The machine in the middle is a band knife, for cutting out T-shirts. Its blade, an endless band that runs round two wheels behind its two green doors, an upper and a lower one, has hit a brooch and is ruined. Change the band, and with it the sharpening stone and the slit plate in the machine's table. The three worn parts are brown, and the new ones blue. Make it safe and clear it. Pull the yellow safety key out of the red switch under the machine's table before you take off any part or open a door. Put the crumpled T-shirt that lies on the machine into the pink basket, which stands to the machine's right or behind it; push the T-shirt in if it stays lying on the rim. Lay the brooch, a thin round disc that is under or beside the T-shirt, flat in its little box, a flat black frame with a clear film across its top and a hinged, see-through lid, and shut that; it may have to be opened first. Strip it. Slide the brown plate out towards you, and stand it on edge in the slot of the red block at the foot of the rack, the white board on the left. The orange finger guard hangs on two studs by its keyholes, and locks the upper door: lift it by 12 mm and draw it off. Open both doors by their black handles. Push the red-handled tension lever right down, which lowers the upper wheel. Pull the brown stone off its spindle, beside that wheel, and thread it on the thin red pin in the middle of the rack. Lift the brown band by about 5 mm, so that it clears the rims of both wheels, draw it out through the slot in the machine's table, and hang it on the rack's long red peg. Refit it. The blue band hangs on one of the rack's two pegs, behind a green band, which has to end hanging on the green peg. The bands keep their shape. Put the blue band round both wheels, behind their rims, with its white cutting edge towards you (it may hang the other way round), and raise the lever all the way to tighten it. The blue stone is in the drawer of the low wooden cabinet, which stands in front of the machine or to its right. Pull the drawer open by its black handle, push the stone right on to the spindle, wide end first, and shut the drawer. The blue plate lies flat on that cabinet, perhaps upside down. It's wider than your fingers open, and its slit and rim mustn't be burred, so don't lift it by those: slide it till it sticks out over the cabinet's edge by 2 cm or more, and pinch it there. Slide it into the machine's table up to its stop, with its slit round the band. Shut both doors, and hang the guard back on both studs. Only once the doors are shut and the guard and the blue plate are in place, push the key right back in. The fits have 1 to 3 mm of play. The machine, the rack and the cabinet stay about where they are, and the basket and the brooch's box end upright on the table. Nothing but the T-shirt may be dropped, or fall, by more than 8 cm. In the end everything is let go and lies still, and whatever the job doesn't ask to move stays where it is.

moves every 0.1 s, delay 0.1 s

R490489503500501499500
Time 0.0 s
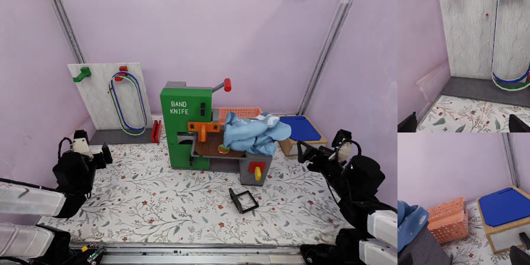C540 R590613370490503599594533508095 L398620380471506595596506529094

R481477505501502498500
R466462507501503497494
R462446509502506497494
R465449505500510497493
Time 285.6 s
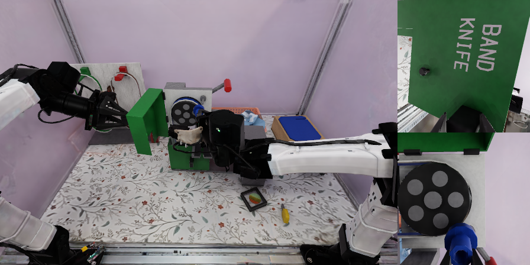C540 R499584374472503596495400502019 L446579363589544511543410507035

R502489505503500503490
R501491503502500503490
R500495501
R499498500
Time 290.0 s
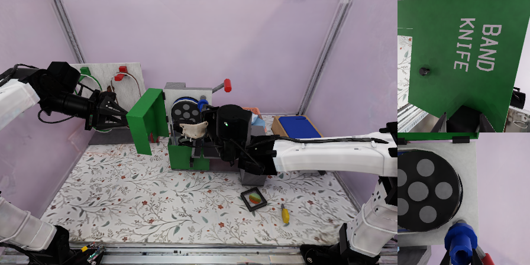C540 R503581376472500596497400500019 L446579363589544511543410507035

R498502503
R498502503
R498502502
R498502502
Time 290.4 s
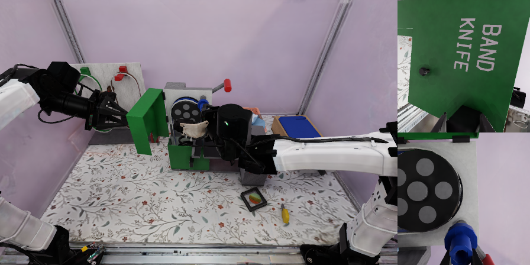C540 R503581377471501596497400500019 L446579363589544511543410507035

R497502501
R498501501
R498501501
hold
hold
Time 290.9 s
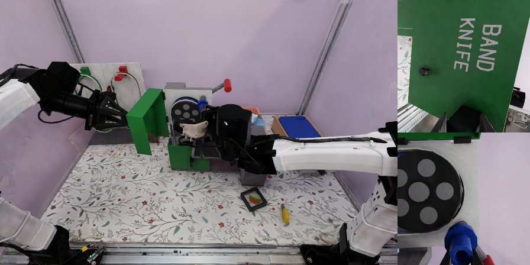C540 R502581377471501596497400500019 L446579363589544511543410507035

hold
hold
R499500504
R500500508500501500490
R500500511500502500490
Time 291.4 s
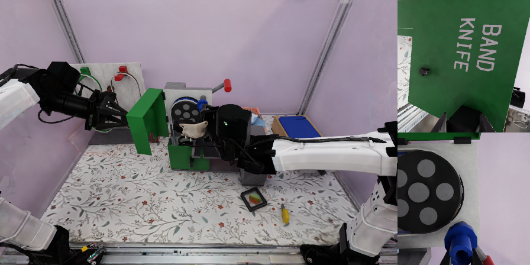C540 R502581377471500596497400500019 L446579363589544511543410507035

R501500513
R500500512
R500500510
R500500508
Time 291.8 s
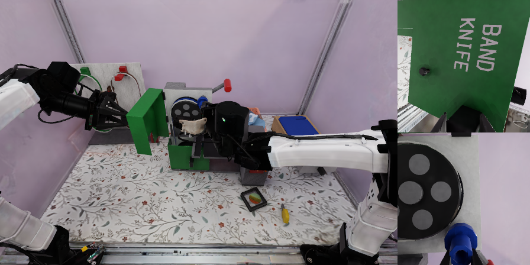C540 R502581381473500596497400499019 L446579363589544511543410507035

R500500508
R500500508
R500500508
R500501505
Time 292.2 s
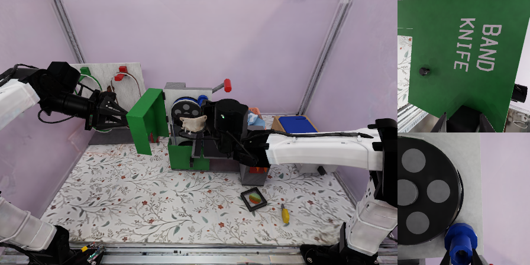C540 R502581384473500596497400499019 L446579363589544511543410507035

R500500504
R500501504
R500500504
R500501504
R500501504
R500500504
R500500504
R500501504
R500501504
R500500504
R500500504
R500501504
R499501501500500500490
R498501499
R498501499500500500532
R499501499500500500532
R499501499500500500529
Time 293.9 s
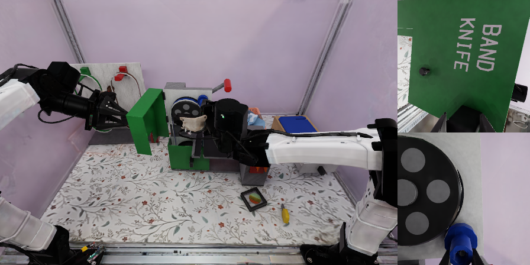C540 R502582384473500596497400499034 L446579363589544511543410507035

R500497499
R501494498
R501494498
R501494498
R504495485
R508495473
R512496462500501502500
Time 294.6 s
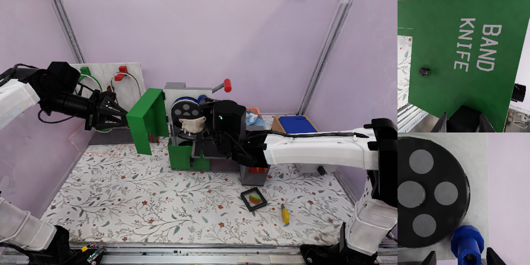C540 R502583384473501596496400500049 L446579363589544511543410507035

R516495455499503504500
R522500461494507509500
R529511470488512513500
R534529481484516514500
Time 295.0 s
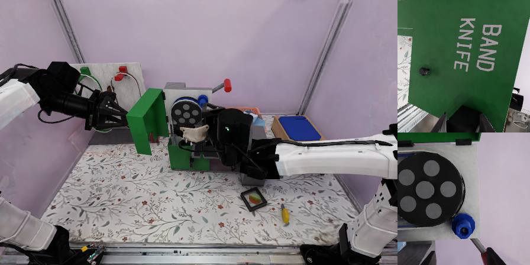C540 R503582373472501596497400500049 L446579363589544511543410507035

R536544486483517515500
R530542489487515511500
R531544490488515512500
R531541490490517515500
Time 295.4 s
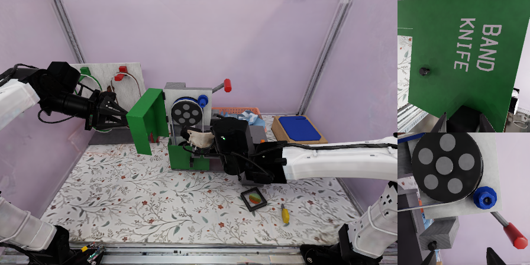C540 R510591369484513598511402515049 L446579363589544511543410507035

R527533491492515513500
R532535493493517514500
R536537495494519515500
R542537497493522516500
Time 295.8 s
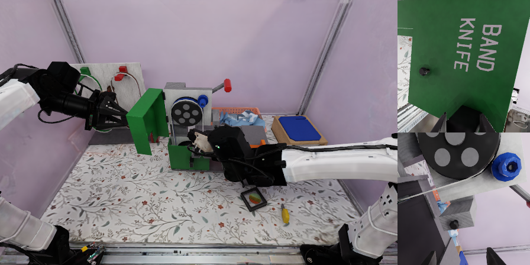C540 R515598368492519598525405520049 L446579363589544511543410507035

R547535500493523517500
R549526502491523517500
R551517506490524516500
R550506507488523516500
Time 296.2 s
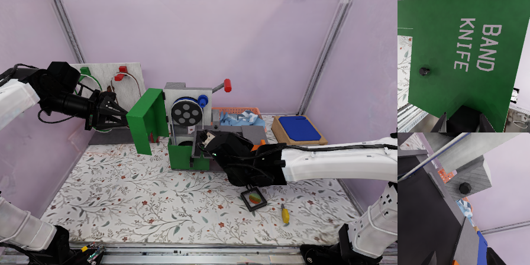C540 R525608368506529596545414523049 L446579363589544511543410507035

R545499506486520517500
R540501503483517516500
R538504499480516515500
R535504495479515514500
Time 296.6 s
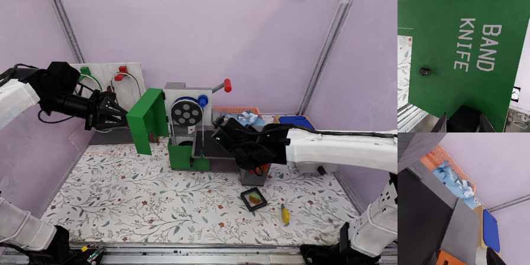C540 R534606371517540590562424522049 L446579363589544511543410507035

R532504493479514514500
R529508491478514514500
R527511489478514513500
R520511489483511509500
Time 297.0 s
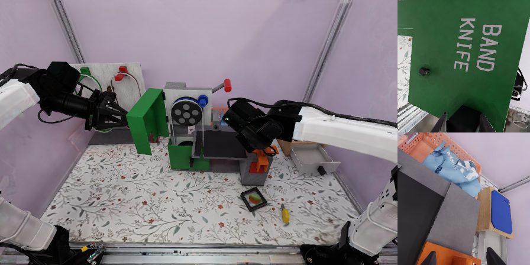C540 R542604372520558579576440525049 L446579363589544511543410507035

R517512488483511509500
R515513488482511509500
R513510491485510507500
R514508491485512509500
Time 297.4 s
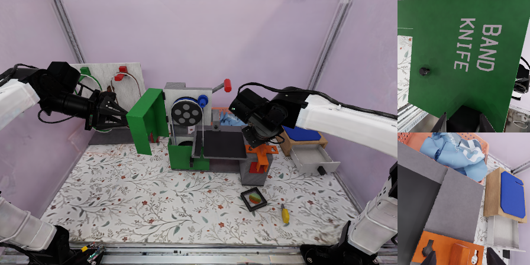C540 R546605371519573566586456525049 L446579363589544511543410507035

R513509489483513510500
R512509488481515512500
R512509489480516514500
R511510487480517514500
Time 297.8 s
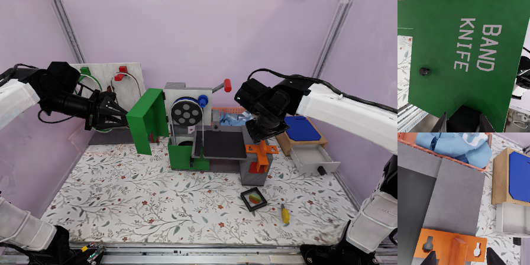C540 R547605371516583554593470519049 L446579363589544511543410507035

R509510485479517514500
R506509485479517514500
R504509486479517515500
R504509485480516513500
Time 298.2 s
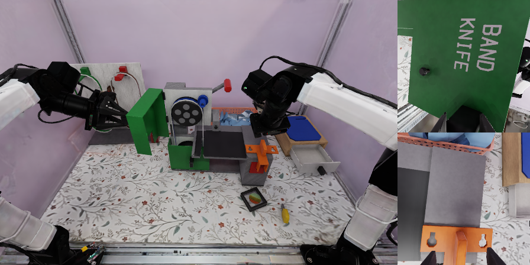C540 R548605371508592538599488508049 L446579363589544511543410507035

R504508485482515512500
R503506486486511507500
R502505487490507504500
R503505489493504501500
